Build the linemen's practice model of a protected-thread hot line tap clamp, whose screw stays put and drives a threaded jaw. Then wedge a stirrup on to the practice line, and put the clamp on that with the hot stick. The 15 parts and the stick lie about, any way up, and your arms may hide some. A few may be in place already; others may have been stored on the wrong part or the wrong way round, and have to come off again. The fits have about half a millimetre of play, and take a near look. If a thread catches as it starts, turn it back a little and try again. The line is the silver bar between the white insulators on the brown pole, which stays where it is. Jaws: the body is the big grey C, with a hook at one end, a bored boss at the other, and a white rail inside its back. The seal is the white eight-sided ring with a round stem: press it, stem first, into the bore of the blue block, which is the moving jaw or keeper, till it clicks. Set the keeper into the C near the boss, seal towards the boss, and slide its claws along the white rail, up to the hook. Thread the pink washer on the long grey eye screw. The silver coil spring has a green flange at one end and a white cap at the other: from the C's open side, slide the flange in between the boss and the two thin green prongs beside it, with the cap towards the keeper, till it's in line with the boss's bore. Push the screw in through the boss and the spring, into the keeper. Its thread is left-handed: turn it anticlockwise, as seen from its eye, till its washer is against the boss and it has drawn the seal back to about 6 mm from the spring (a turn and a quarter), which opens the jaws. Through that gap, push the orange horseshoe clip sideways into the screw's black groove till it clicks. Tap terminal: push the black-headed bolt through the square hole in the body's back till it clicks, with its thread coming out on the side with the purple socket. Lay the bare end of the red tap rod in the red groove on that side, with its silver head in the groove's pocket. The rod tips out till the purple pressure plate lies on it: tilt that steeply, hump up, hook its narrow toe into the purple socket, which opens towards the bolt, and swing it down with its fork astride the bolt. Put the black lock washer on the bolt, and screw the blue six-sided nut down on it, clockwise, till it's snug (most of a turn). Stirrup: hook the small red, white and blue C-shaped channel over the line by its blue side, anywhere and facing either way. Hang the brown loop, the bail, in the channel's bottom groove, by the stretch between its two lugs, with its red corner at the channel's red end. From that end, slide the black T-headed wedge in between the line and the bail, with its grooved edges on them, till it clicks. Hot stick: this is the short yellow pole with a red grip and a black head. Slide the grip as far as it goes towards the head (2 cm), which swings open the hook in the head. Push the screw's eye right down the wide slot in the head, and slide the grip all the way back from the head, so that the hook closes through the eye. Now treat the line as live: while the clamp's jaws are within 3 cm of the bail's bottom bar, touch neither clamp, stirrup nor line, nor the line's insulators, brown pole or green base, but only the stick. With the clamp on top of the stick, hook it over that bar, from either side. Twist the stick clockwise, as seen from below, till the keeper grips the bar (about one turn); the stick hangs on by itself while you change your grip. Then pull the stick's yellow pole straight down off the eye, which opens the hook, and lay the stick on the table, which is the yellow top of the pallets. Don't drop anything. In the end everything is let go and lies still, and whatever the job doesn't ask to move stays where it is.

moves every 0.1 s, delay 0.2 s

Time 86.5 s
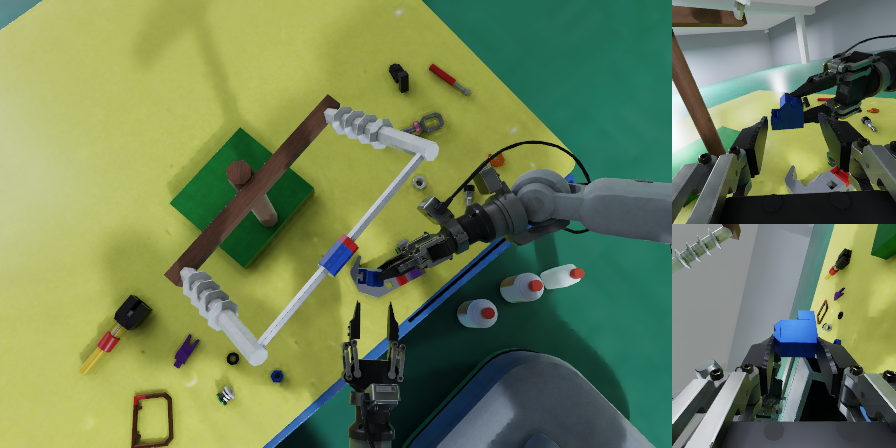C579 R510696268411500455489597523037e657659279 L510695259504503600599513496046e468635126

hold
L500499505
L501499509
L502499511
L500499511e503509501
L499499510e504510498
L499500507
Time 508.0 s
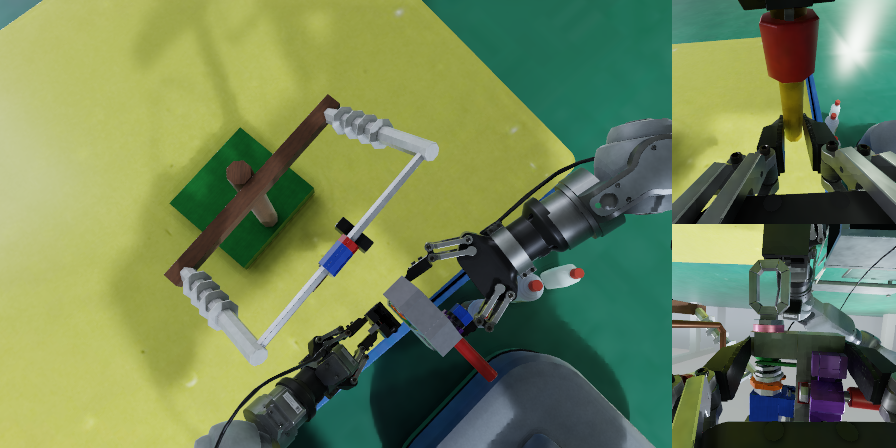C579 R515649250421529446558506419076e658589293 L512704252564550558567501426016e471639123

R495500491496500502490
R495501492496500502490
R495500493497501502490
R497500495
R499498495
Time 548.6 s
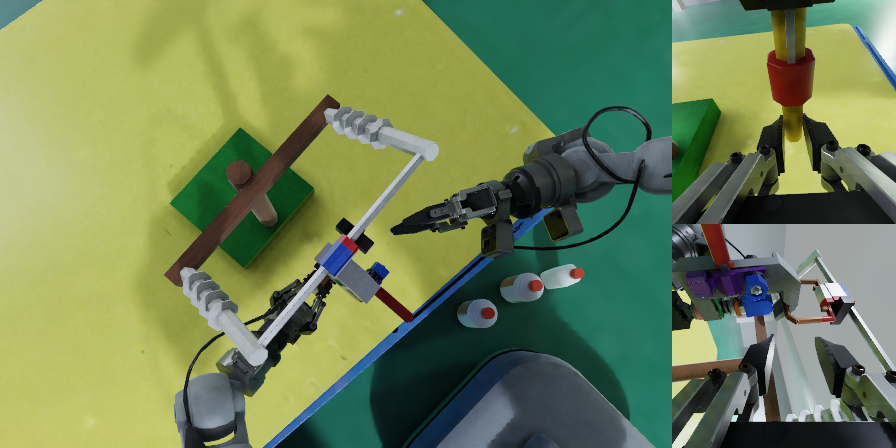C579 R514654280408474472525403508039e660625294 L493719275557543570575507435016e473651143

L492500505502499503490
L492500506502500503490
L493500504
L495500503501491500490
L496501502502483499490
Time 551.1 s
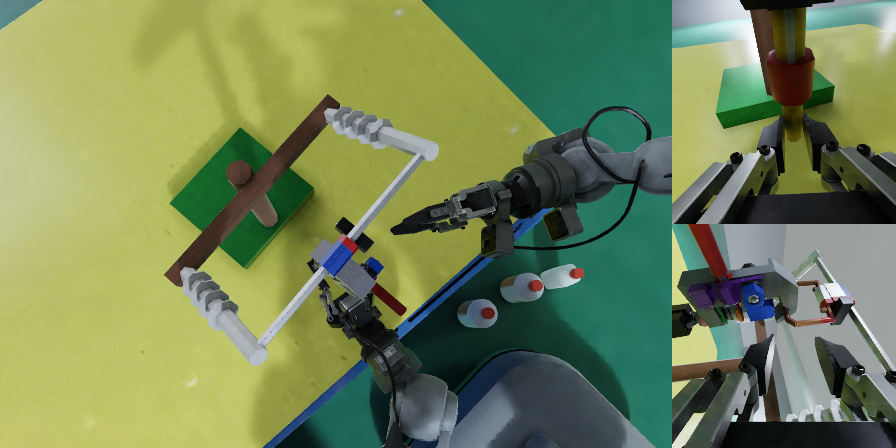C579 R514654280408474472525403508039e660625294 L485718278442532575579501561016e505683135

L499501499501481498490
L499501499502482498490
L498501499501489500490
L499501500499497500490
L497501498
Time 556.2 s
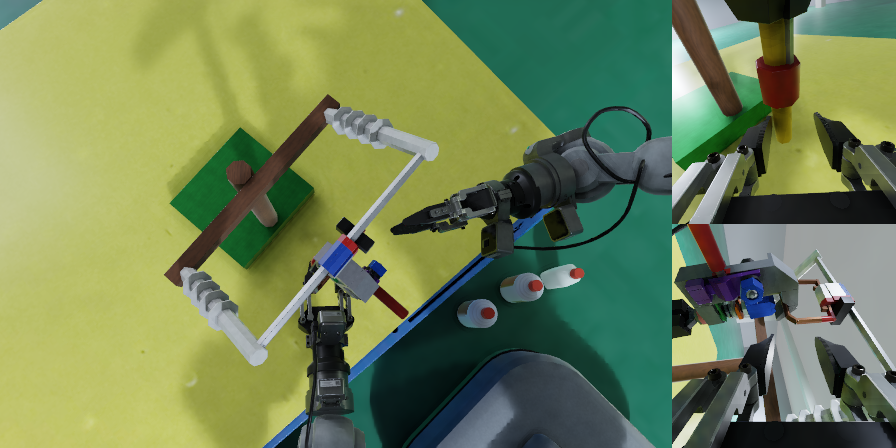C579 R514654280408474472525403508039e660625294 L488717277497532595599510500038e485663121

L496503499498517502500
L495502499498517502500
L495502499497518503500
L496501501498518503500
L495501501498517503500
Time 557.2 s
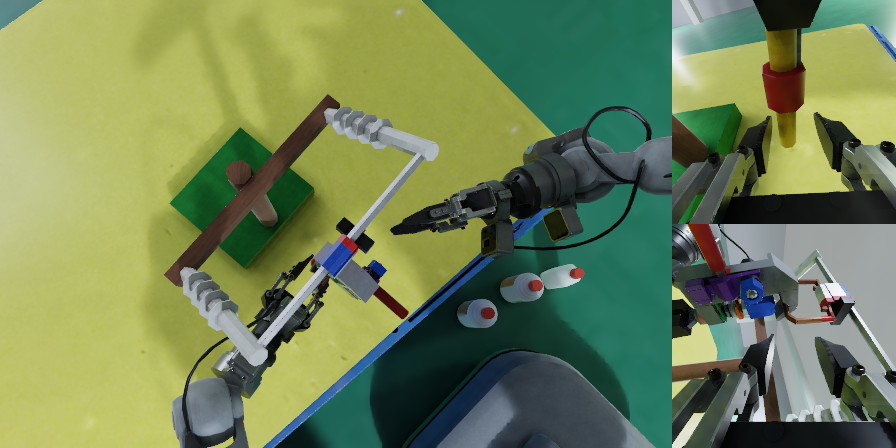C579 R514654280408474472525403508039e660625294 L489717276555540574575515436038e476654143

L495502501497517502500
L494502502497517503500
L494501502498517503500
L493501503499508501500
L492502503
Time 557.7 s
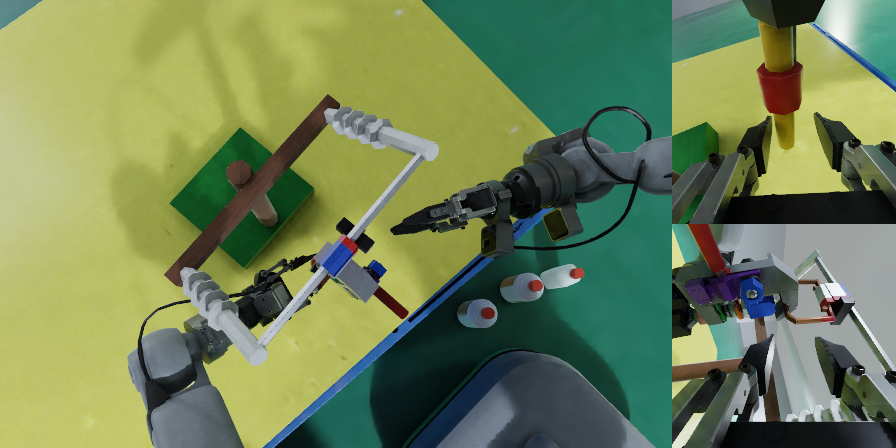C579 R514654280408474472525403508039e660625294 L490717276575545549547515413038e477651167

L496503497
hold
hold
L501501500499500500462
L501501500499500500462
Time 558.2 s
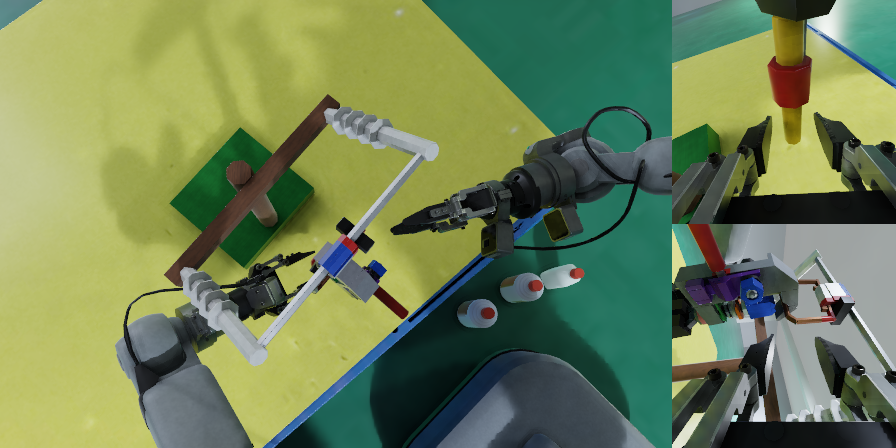C579 R514654280408474472525403508039e660625294 L488717276576546546544515412038e479650176

L501501499500500500475
L500501499500500500484
L500501499500500500484
L501501499500500500484
hold
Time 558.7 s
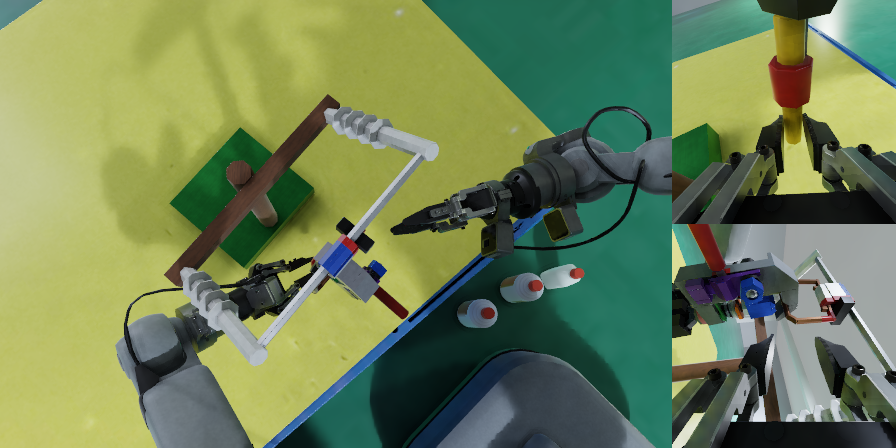C579 R514654280408474472525403508039e660625294 L488717277576546546545515412017e479650176

hold
hold
hold
L500501500500493499490
L499500501501484499490
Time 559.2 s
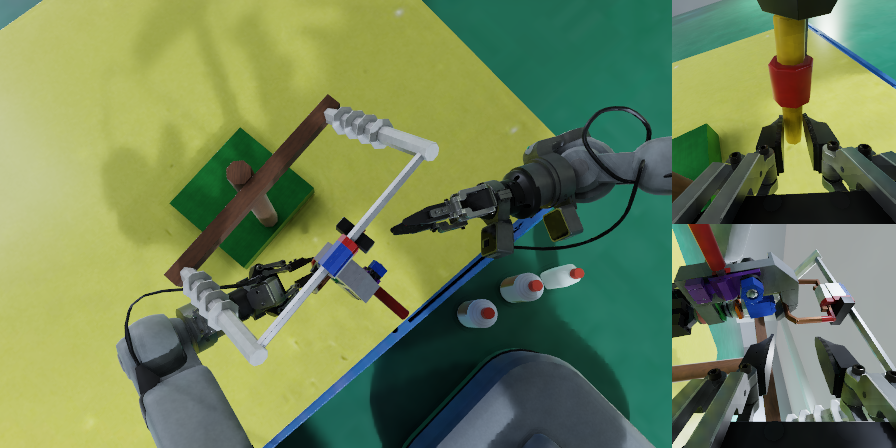C579 R514654280408474472525403508039e660625294 L488717276576546546545515412017e479650173

L503501496501483499490
L510500495501485498490
L510499497501484498490
L506499497501483498490
L507498498502483498490
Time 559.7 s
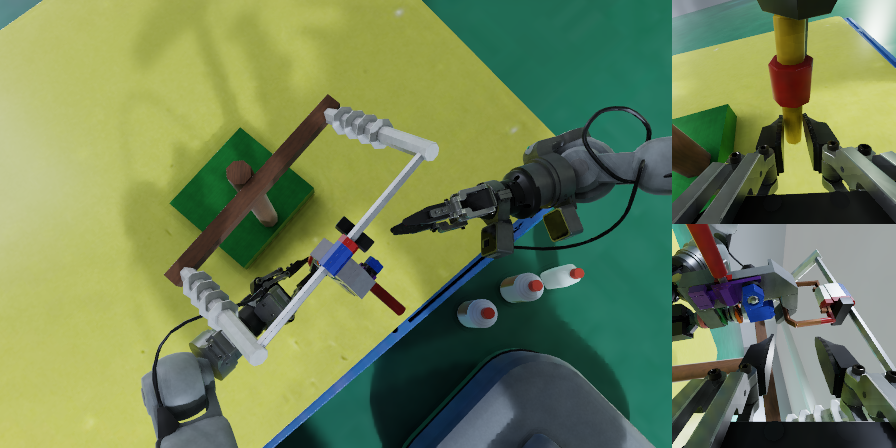C579 R514654280408474472525403508039e660625294 L486718277560544567569515429017e475653151

L507498499502483498490
L507498498501483498490
L506498498501483498490
L507498499502483498490
L506498499502483498490
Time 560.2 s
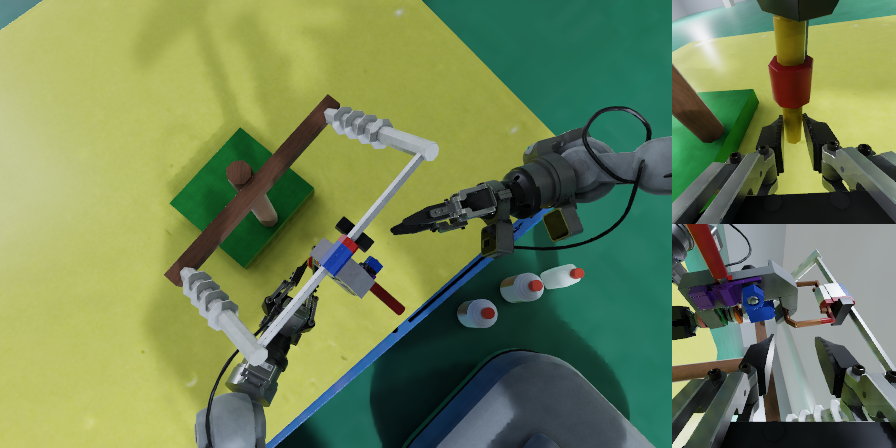C579 R514654280408474472525403508039e660625294 L485718277534541585589514457017e477654131

L506499499501483498490
L505498499501483498490
L505498499502483498490
L504498500502482498490
L505498500502482497490e519522496
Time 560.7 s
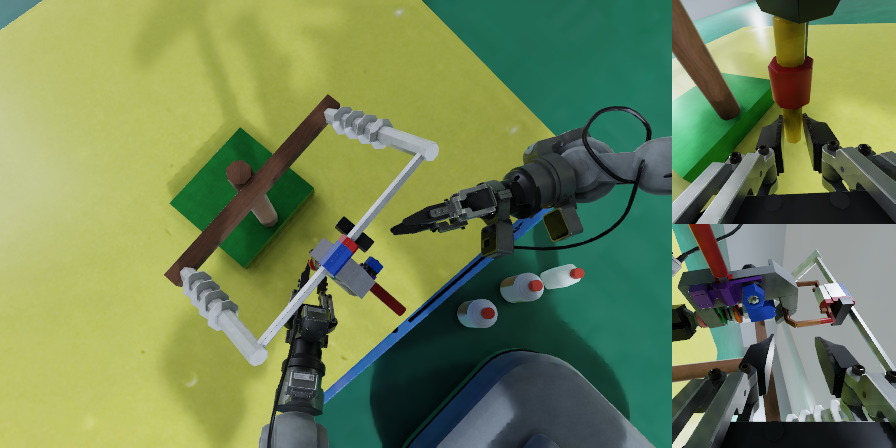C579 R514654280408474472525403508039e660625294 L485718277504539592599513490017e482658122

L506498500502482497490e522524499
L504499500501482498490
L504499501501483498490
L503499501502482498490
L503499501502482498490
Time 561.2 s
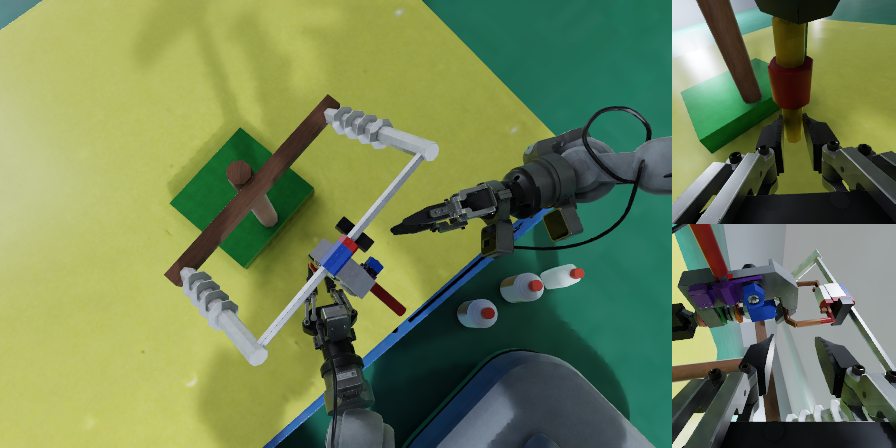C579 R514654280408474472525403508039e660625294 L485718277473537589596510525017e491669122

L503499502502482498490
L502499502502482498490
L502499502502482498490
L500499501501482498490
L500500501501482498490e539522527
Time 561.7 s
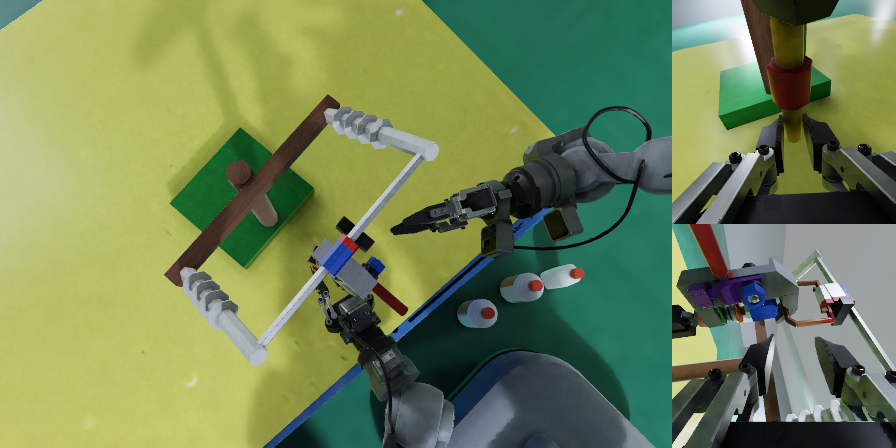C579 R514654280408474472525403508039e660625294 L486717276445535576582507556017e505682131

L500500502502482498490e539519530
L500501501502481498490
L498500501501481499490
L499500502501489499490
L499500503
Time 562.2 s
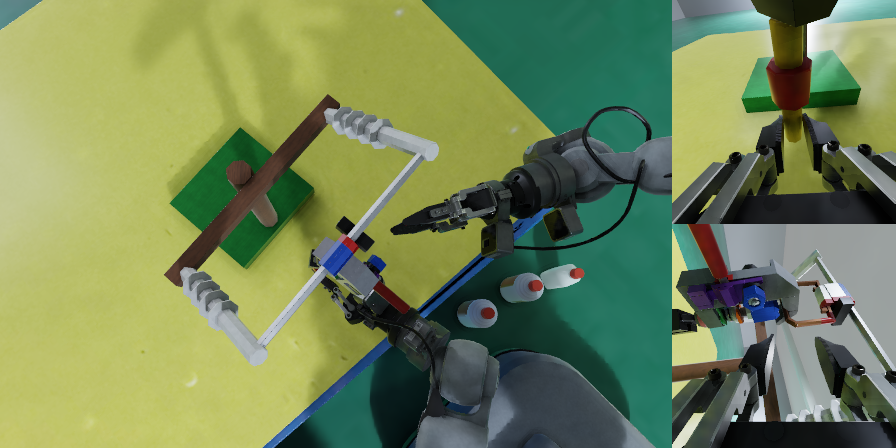C579 R514654280408474472525403508039e660625294 L486717276424536554559504581017e522691145

L496500500
L498500500
L498500500
L498500501
L498500501
L498499500
L499500500
hold
L499499500500500500523
L499500500500500500523
L499500500500500500518
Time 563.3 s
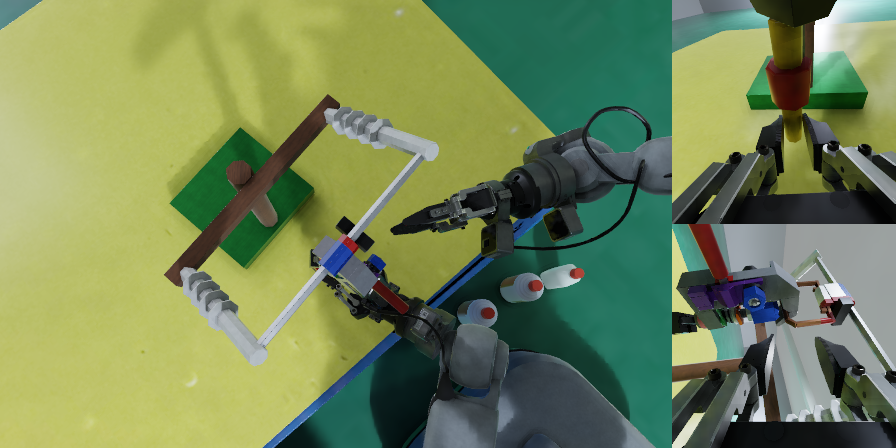C579 R514654280408474472525403508039e660625294 L486717276421536550554503584018e526692150

L499499500500500500505
hold
hold
hold
hold
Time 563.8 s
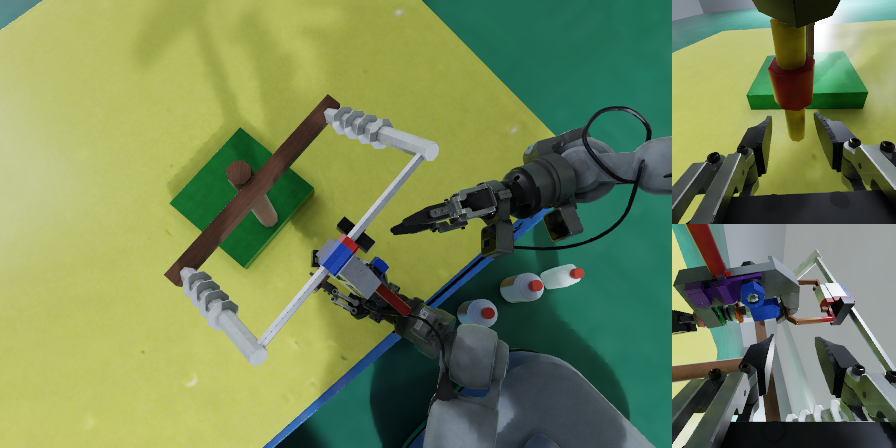C579 R514654280408474472525403508039e660625294 L486717276421536550554503584038e525692149

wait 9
L500500501500508501500
L501500502500516502500
L501500499500518503500
L504500500501518503500
L504500500501518503500
L503500500501518503500
L502499500501518502500
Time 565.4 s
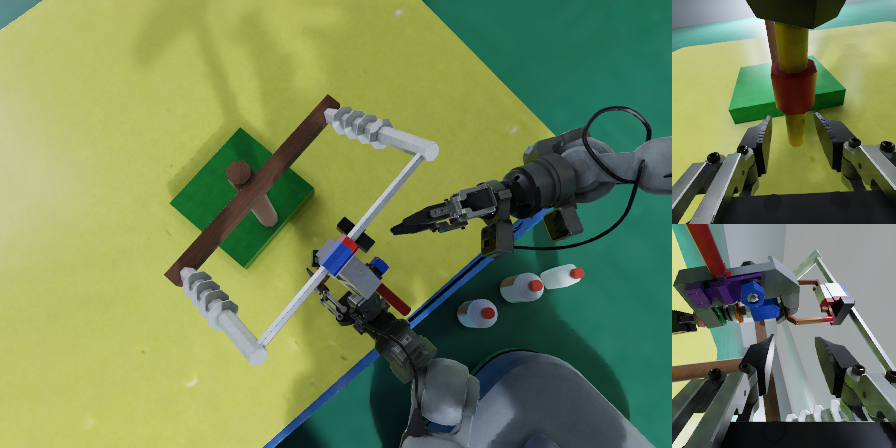C579 R514654280408474472525403508039e660625294 L486717278437532570575504566038e513687136

L502500499500518502500
L502499499499518503500
L502500500498518502500
L501500500498518502500
L499500499498518503500
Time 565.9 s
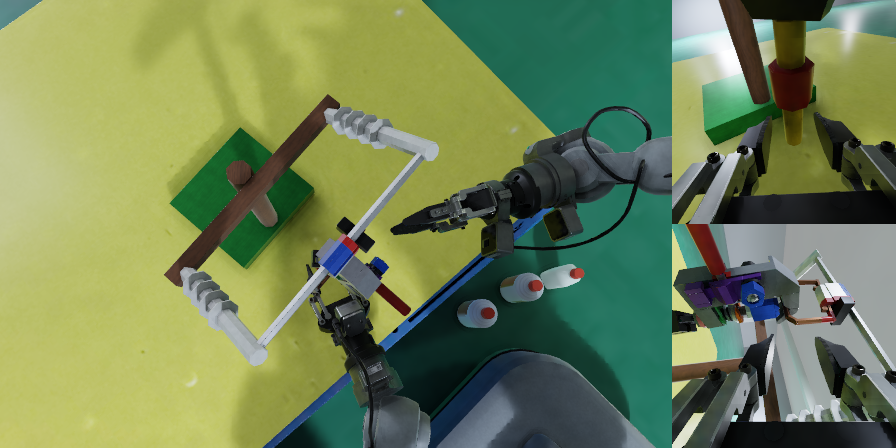C579 R514654280408474472525403508039e660625294 L487717278463531588593507537038e498676124

L498503498498518502500
L498503499498518502500
L497503499497517503500
L497502499497517503500
L497502499498518502500
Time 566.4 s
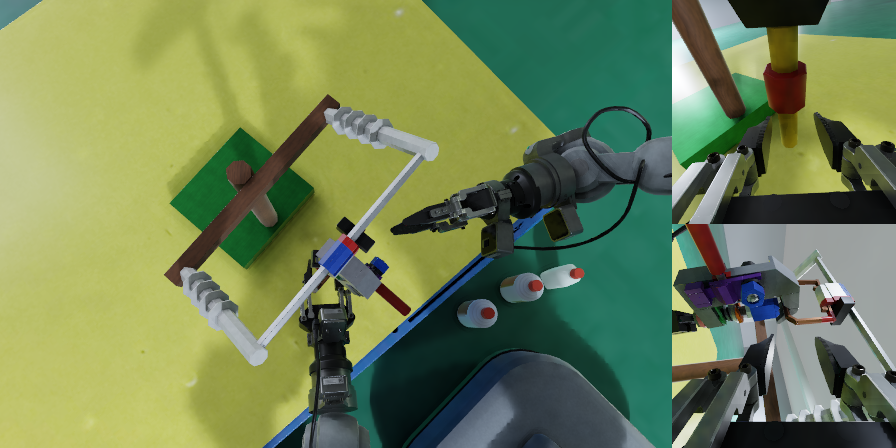C579 R514654280408474472525403508039e660625294 L488716278494533594599511502038e487664121

L496503499498518502500e490492510
L495504499497517503500e492494513
L494502501498516503500
L494500502498517502500
L495503500497518502500
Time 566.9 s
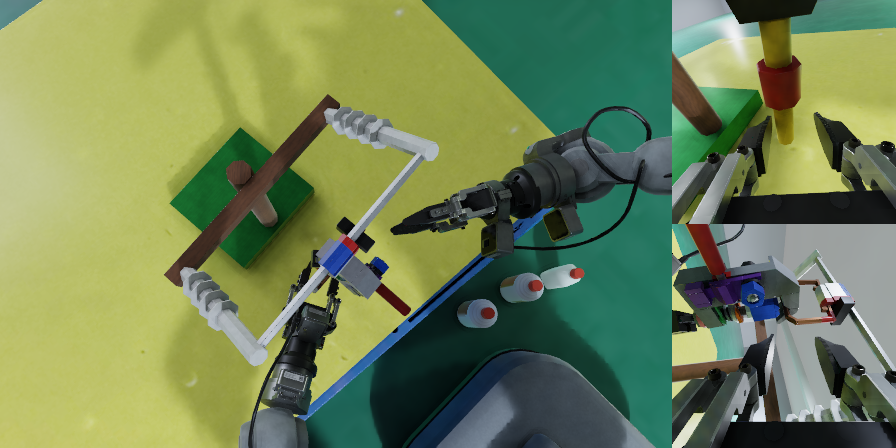C579 R514654280408474472525403508039e660625294 L490717277525537590594514468038e481659126

L495503500498517503500
L495504501498517503500
L496505500497517503500
L495504501497517503500
L495503501497518502500
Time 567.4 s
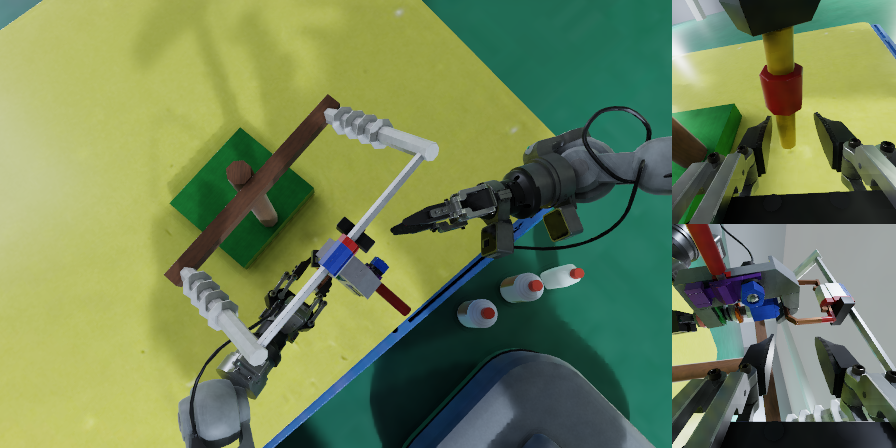C579 R514654280408474472525403508039e660625294 L490716277552541575577515438038e477656140

L495504501497517502500
L493504502498516503500
L494504501498517503500
L495503502498509501500
L493503503
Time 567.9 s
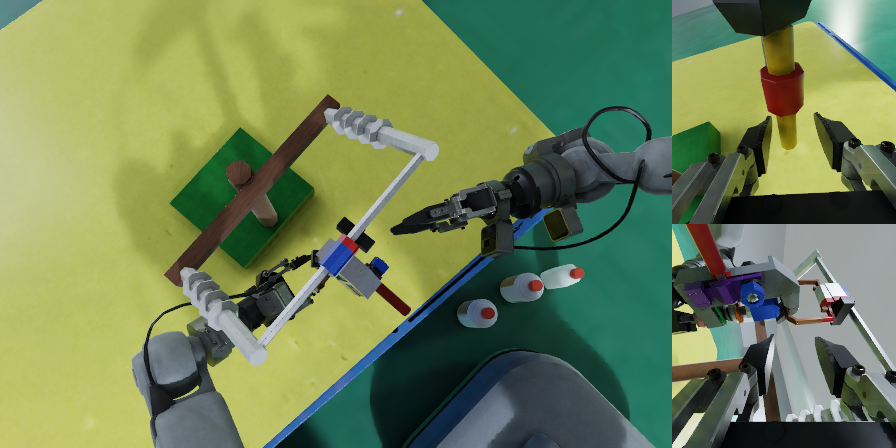C579 R514654280408474472525403508039e660625294 L490717276573545551550515415038e477653163

L496505497
L500503498
L501503499
L501503499
L501503499
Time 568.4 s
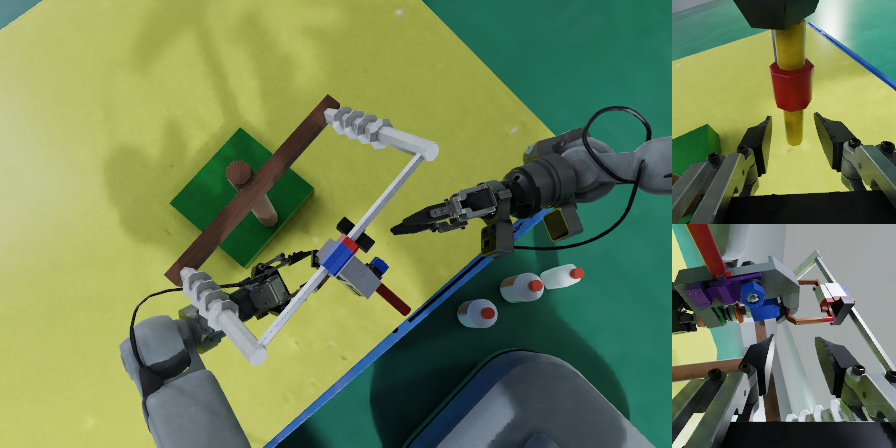C579 R514654280408474472525403508039e660625294 L489717277575546547547514413038e479651172

L501503499
L501503499
L501503499
L501503499
L501502499
L501502499
L501502499
L501502499500500501462
L501502499500500501462
L501502498499500500475
L501503498499500500485
L501503498499500500485
L501503499499501500485
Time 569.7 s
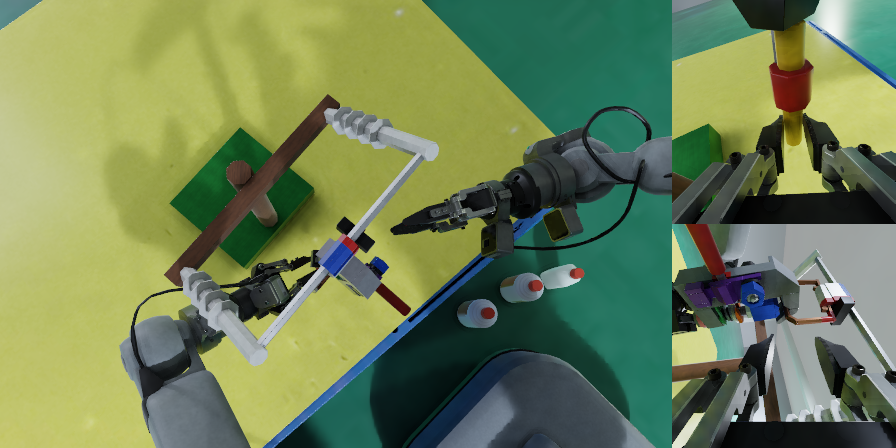C579 R514654280408474472525403508039e660625294 L488717277575547548547515413017e478651172

L501503499
L500502500
L500502499
L500502499
L500502499
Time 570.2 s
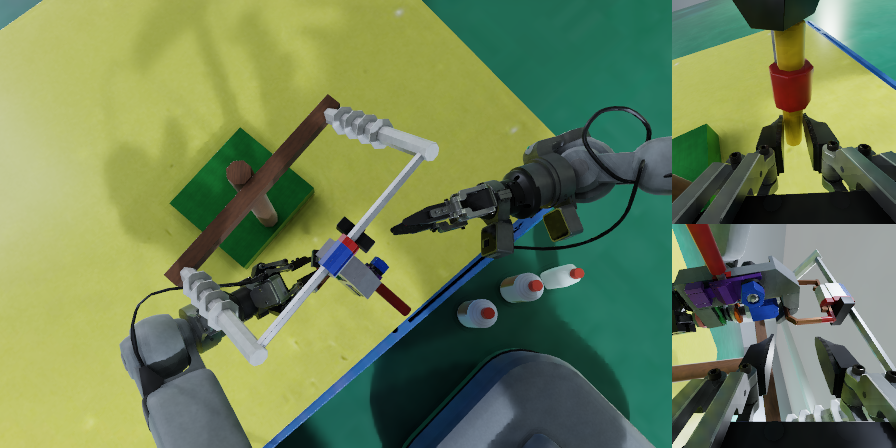C579 R514654280408474472525403508039e660625294 L489717277575547547546514412017e478651171

L500502499
L500502499
L501502499
L501502499
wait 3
L500501500501492499490
L499501500501484499490
L503502494501483498490
L508500496501483498490
L508500497501483498490
L506499497501483498490
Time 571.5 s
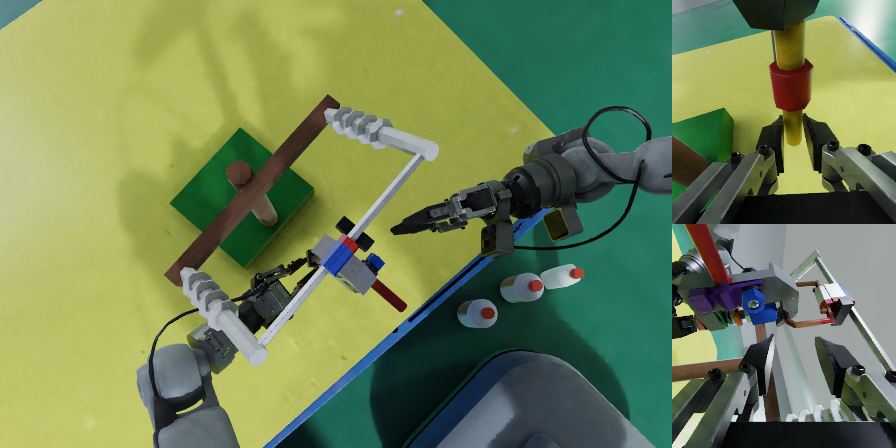C579 R514654280408474472525403508039e660625294 L487717278562545564566514426017e476653154

L506499498501483498490
L506499498501483498490
L506499498501483498490
L505499498502483497490
L505499498502482497490
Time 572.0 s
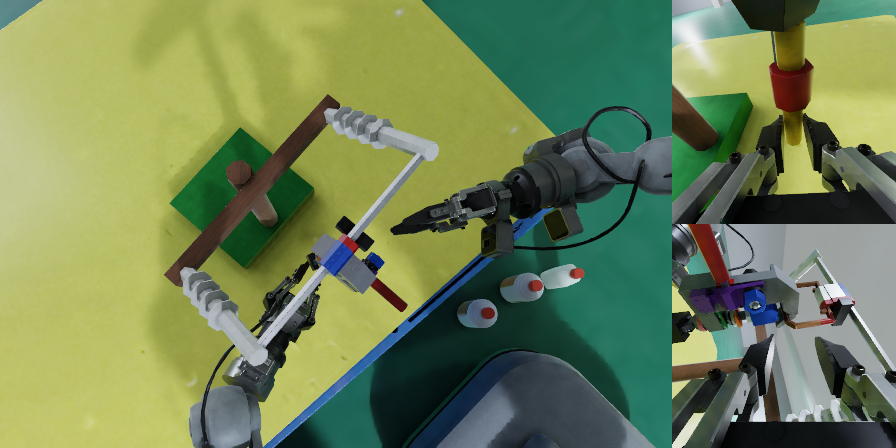C579 R514654280408474472525403508039e660625294 L487717278538542582587514452017e477656133

L504500498501482498490
L504500498501483498490
L504499498501482497490
L503499498501482497490
L504500499501482498490
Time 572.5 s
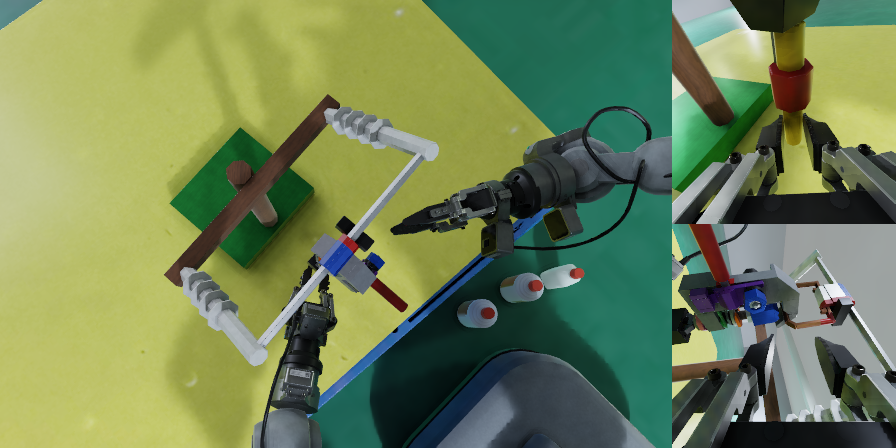C579 R514654280408474472525403508039e660625294 L487717278509539592598512485017e483660123

L503500500501482498490
L504500500501483497490
L503500499501482497490e527526503
L503500500502482497490e530529506
L503500500502482497490
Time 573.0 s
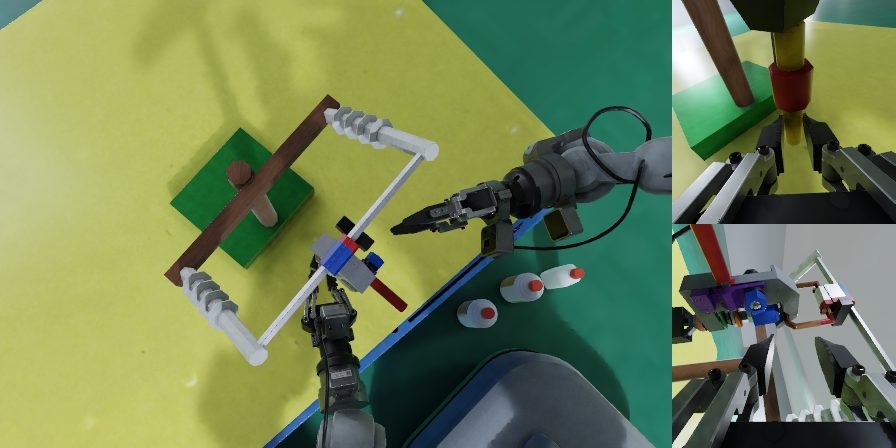C579 R514654280408474472525403508039e660625294 L487717277479537590598509519017e491669121

L500500499501481498490
L500500500501482497490
L501500500501482497490
L499501500501481498490
L500501500502482498490
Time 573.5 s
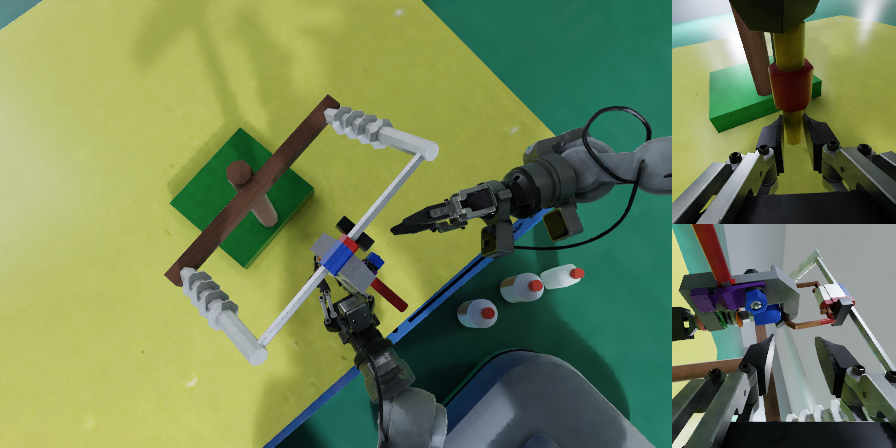C579 R514654280408474472525403508039e660625294 L487717277451536579586505551017e507682128

L499502500502482498490
L498502500501481498490
L498502500501481498490
L498502500501481498490
L498502500501489498490
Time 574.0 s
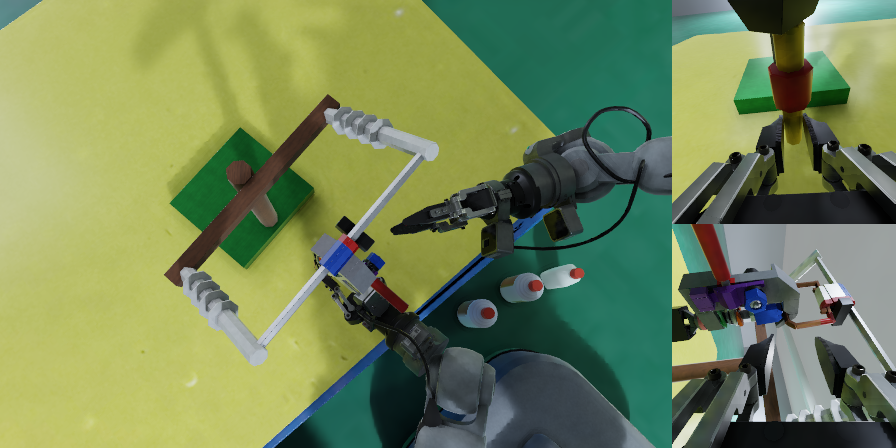C579 R514654280408474472525403508039e660625294 L487717277428536559564502577017e523691142

L498502501500497499490
L495501499
L497501500
L497501500
L497501499
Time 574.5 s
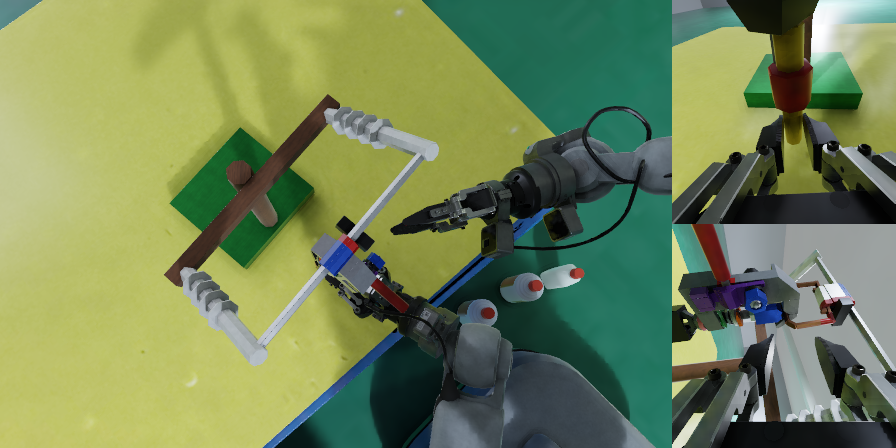C579 R514654280408474472525403508039e660625294 L487717277421537550553500585017e531693150

L497501499
L498501499
L498501500
L497501500
L497501499
L497501499
L498501499
L498501499500500500523
L498501500500500500523
L498500500500499500518
L498500500500499499505
hold
L498499500
hold
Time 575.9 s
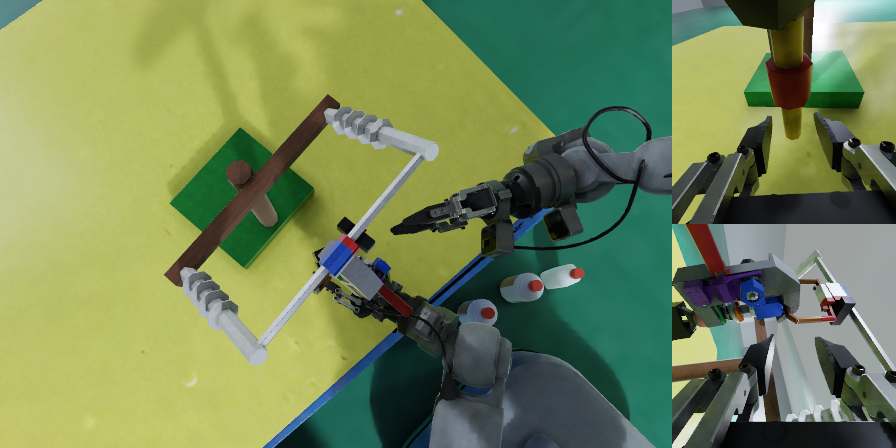C579 R514654280408474472525403508039e660625294 L487718277421537549553500585038e531693150

hold
hold
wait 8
L499500500500508502500
L499500501500516504500
L498501498499518505500
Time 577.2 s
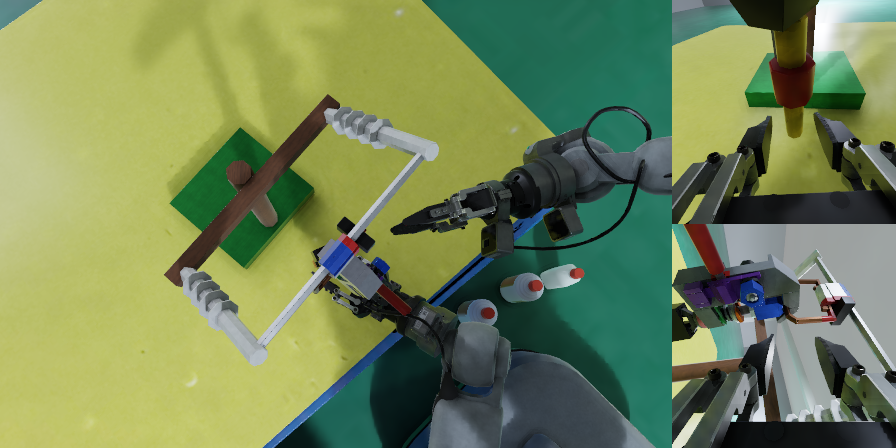C579 R514654280408474472525403508039e660625294 L487717277422537551555499584038e529693148

L502501500500519504500
L502500500500519504500e463482469
L501500500500518504500
L501499501501519504500
L501500501501519503500
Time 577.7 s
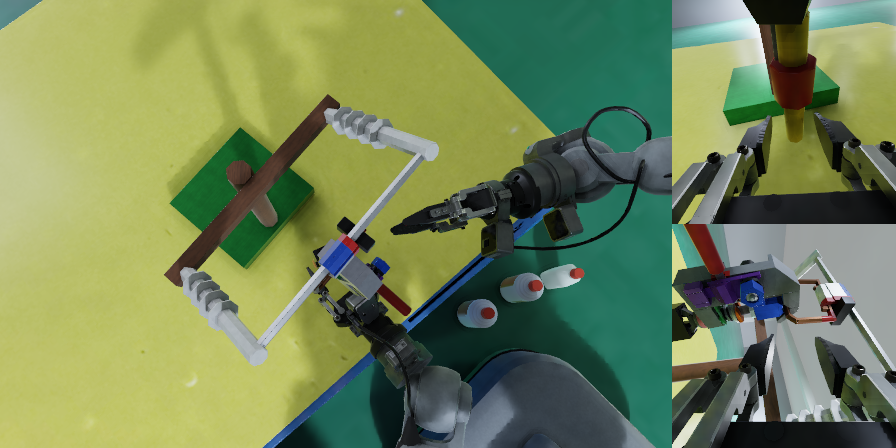C579 R514654280408474472525403508039e660625294 L486717278441532574579504561038e513686133

L500501499499518503500
L501500499498518503500
L501501499498518502500
L499501498497518502500
L498502498497518503500
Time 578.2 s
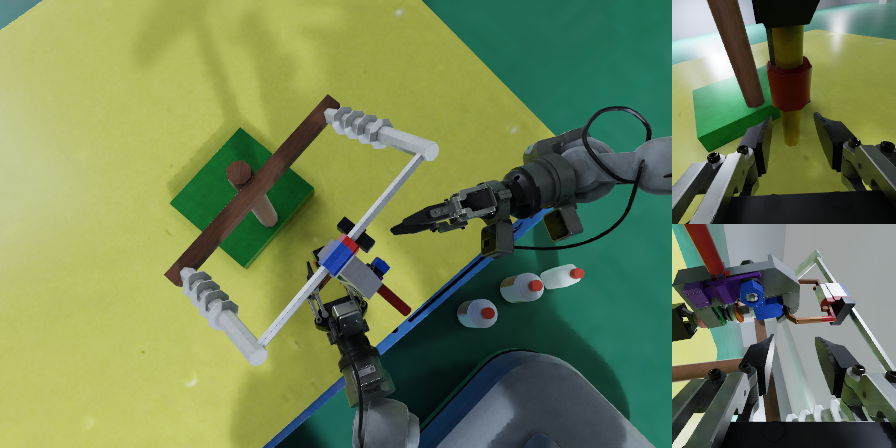C579 R514654280408474472525403508039e660625294 L487717279468530590595508531038e497675123

L497502498498518503500
L498504498497518502500
L496504498497518502500
L496502498498518503500e488489506
L495504498497517503500e490492509
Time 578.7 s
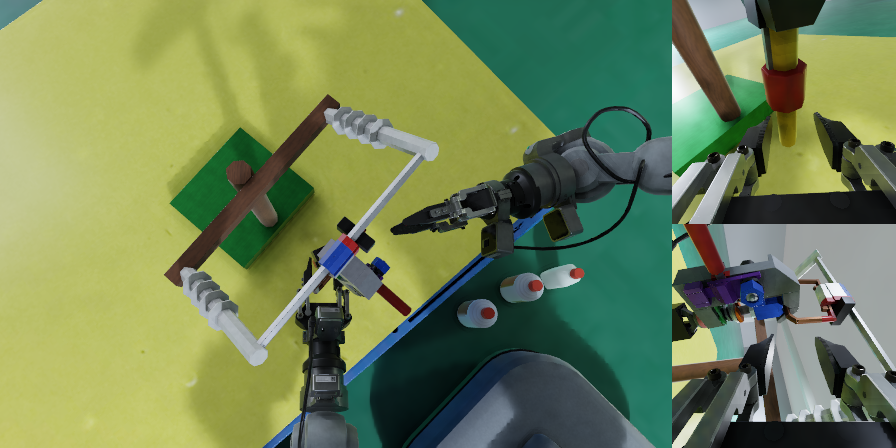C579 R514654280408474472525403508039e660625294 L489717279501533594599511496038e487664121

L493503499497517503500
L492500500498517503500
L494503500498517503500
L496505499498517502500
L495504499497517502500
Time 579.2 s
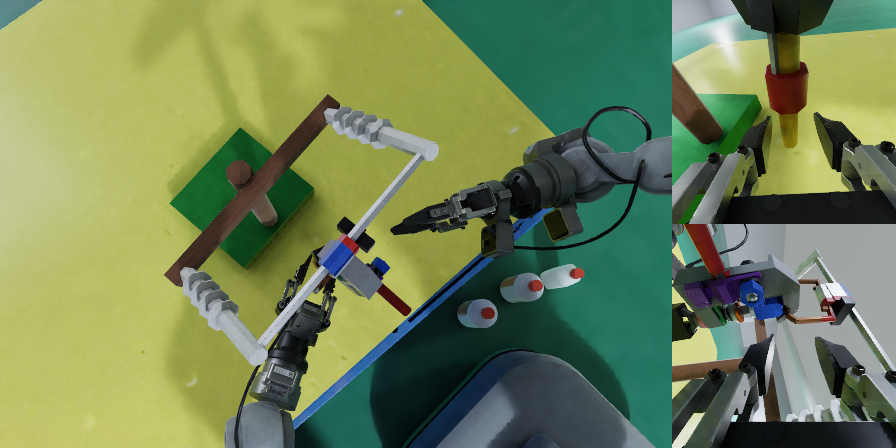C579 R514654280408474472525403508039e660625294 L489716278531537588591514462038e481660128

L494504499497517503500
L494504500498517503500
L494505500497518503500
L494505499497517503500
L493504500497517503500
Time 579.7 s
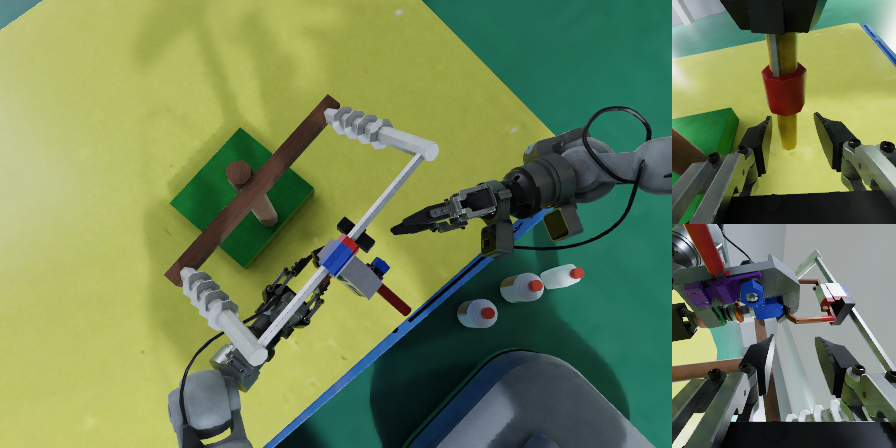C579 R514654280408474472525403508039e660625294 L490717277557541571572515433038e477657144

L494505500497509502500
L493504502
L496505497
L499505497
L499504497
